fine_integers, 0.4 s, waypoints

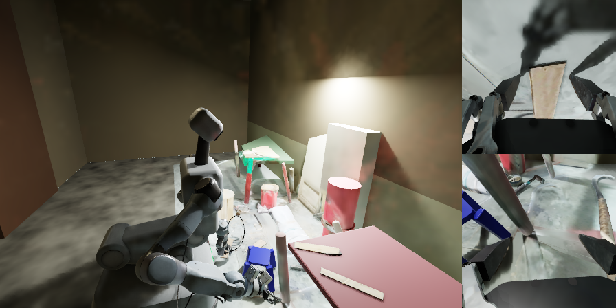R 288 -338 215, 77 19 -61, 25 -97 0, 101. L 163 183 8, 12 23 -97, -87 49 0, 75. Camera -134 -1059 1161, 26 92 -29, 96 -27 0
28804,-33819,21541,-27035,-3406,-13354,10140,16347,18301,847,-14722,25126,1981,7518

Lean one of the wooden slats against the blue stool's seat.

28803,-33819,21540,-27035,-3406,-13354,10140,16323,18606,1193,-14744,25090,1917,2528
